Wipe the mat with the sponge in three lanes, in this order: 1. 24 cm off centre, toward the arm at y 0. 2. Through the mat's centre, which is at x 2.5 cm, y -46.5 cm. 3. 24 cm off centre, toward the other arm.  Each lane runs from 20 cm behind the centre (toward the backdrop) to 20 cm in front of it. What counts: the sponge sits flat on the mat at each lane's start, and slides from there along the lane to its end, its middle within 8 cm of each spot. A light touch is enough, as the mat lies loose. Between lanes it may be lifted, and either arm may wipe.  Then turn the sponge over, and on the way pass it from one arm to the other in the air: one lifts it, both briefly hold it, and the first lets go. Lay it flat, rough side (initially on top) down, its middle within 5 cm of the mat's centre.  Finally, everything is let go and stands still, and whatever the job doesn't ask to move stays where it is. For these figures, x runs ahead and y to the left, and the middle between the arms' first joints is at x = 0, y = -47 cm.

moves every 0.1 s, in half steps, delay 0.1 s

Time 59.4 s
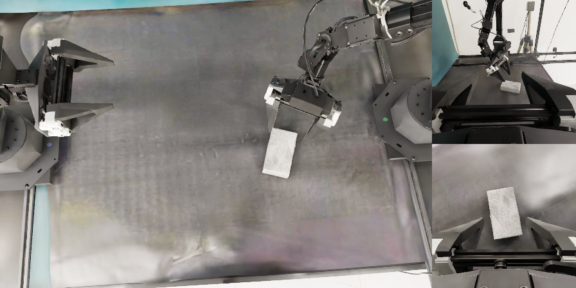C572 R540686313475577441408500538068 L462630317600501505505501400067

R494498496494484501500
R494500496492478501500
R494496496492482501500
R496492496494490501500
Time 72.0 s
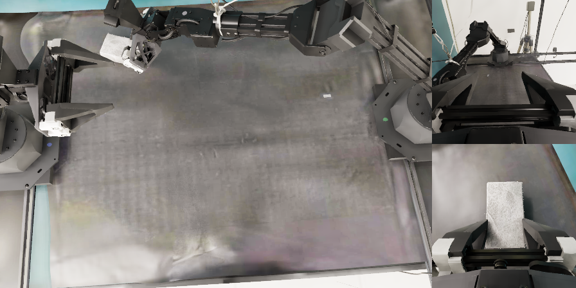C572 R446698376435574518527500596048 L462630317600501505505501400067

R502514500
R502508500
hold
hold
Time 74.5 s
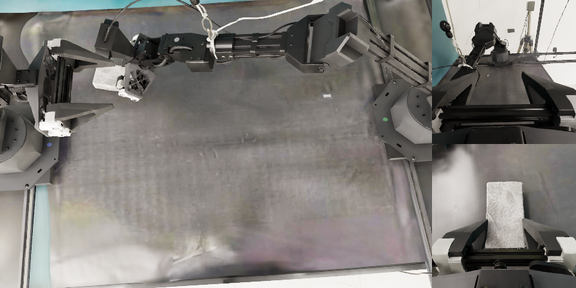C572 R441699354434574510514500599047 L462630317600501505505501400067

R494502411498486500490
R495504419498488498490
R499506416500488498490
R499506414500486498490
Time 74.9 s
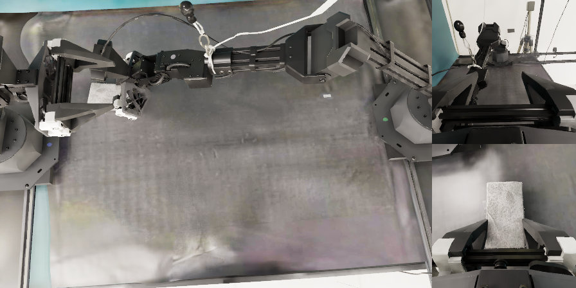C572 R440699342433574505508500600047 L462630317600501505505501400067

R501504424500488498490
R503506418498488498490
R504506410498486498490
R505506418498488498490
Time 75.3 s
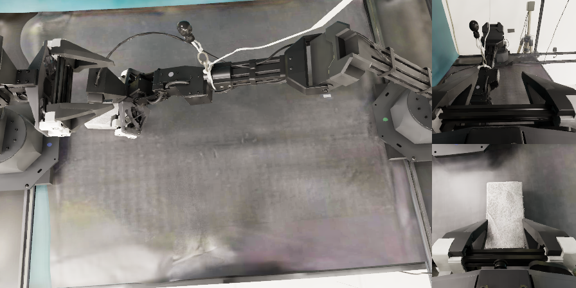C572 R440699330433574501501500600047 L462630317600501505505501400067

R505504414500486498490
R507506414500486498490
R509504424500488498490
R511504419500488498490
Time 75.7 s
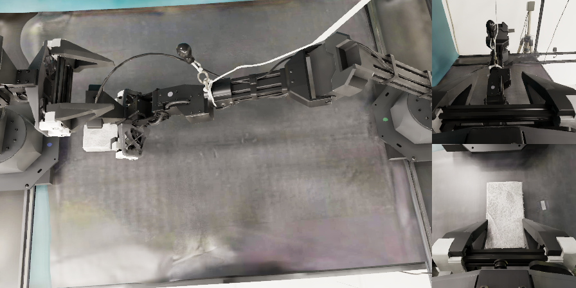C572 R440699317433574496494500600048 L462630317600501505505501400067

R511504415500488498490
R513502423500488498490
R515504419498488498490
R516502411498486500490
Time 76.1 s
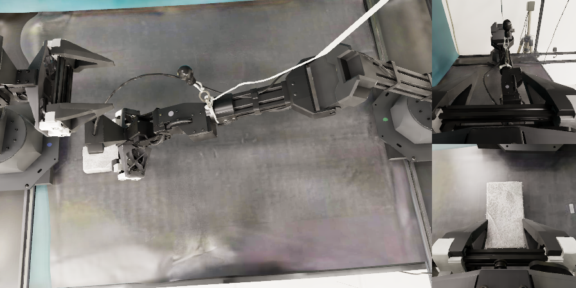C572 R441699305434574492487500599048 L462630317600501505505501400067

R517504417498486498490
R520502409500486498490
R522504412500486498490
R519504423500488498490
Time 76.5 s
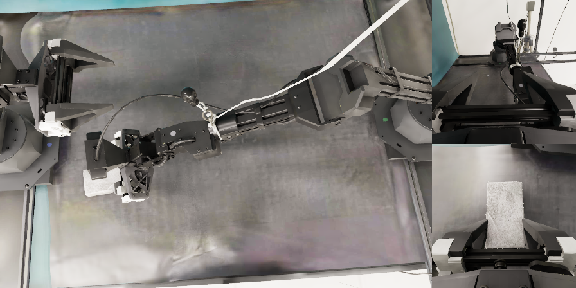C572 R443699292435574487480500598048 L462630317600501505505501400067

R523504418498488498490
R525504414500486498490
R522506428498488498490
R516476459498498500490
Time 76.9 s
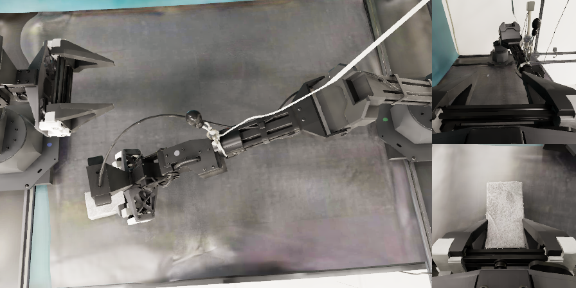C572 R446699280436574482473500596048 L462630317600501505505501400067

R508448495498506500490
R503438536500520500490
R497426564500530502490
R495428564500526504490
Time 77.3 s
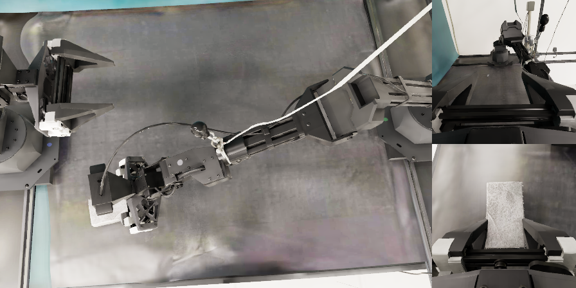C572 R448696281436576487482501598048 L462630317600501505505501400067

R497442576502526504490
R500450590502530504490
R504456597502530504490
R510458599502530504490
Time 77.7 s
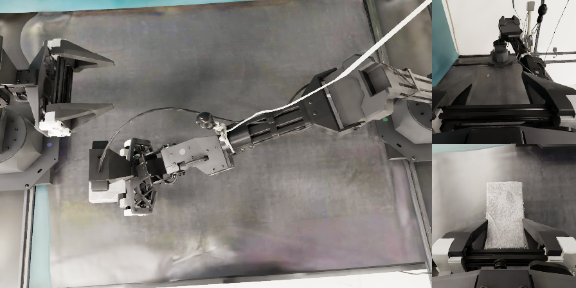C572 R449692295436577500500500600048 L462630317600501505505501400067

R512456597501532506490
R516462592502530504490
R520462592501530506490
R524464592502530504490
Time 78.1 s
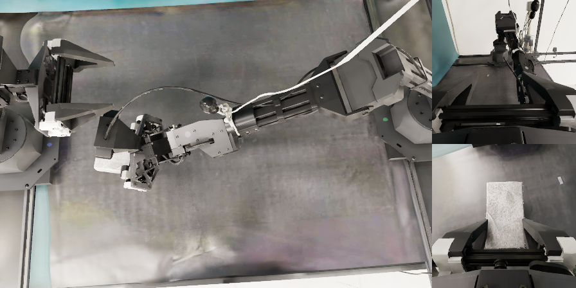C572 R452691307436576511517500599048 L462630317600501505505501400067

R526466591502528504490
R530468591502528504490
R534470591502530504490
R537472585502530504490
